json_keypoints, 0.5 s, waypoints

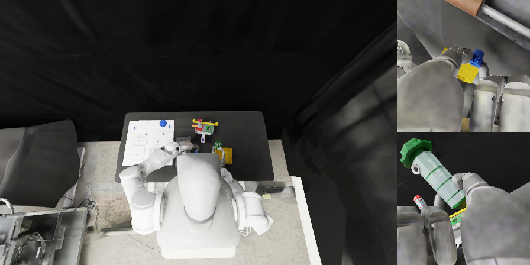R 367 -141 177, 76 -20 62, -39 -90 18, 27, tips -40 -78 197, -39 -114 197, -19 -77 100, 0 -79 94, 19 -84 81. L 375 23 38, -27 -50 -82, 88 -48 0, 18, tips -40 85 194, -39 110 195, -17 76 101, 2 78 95, 22 81 85. Camera 48 -4 1268, 37 0 -93, -1 -100 -1
{"right": {"points": [276.1, -116.8, 102.1, 376.0, -120.0, 172.6, 357.8, -162.3, 180.9], "thumb": [-40.3, -78.1, 197.4], "index": [-39.4, -113.5, 197.4], "middle": [-18.9, -76.7, 99.8], "ring": [-0.2, -79.1, 93.8], "little": [19.3, -84.2, 81.3]}, "left": {"points": [407.8, 83.4, 136.2, 391.4, 14.1, 37.9, 358.3, 32.0, 38.0], "thumb": [-40.4, 84.9, 193.6], "index": [-39.3, 110.3, 194.9], "middle": [-16.5, 76.2, 101.3], "ring": [1.9, 78.1, 94.8], "little": [21.6, 80.9, 84.9]}}

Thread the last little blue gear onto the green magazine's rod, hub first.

{"right": {"points": [276.1, -116.7, 102.1, 370.8, -132.0, 174.8, 363.0, -150.1, 178.4], "thumb": [-40.4, -77.9, 197.5], "index": [-39.3, -113.2, 197.3], "ring": [-0.2, -79.0, 93.9]}, "left": {"points": [434.1, -31.5, 380.2, 397.1, -110.0, 296.7, 381.1, -98.1, 295.0]}}
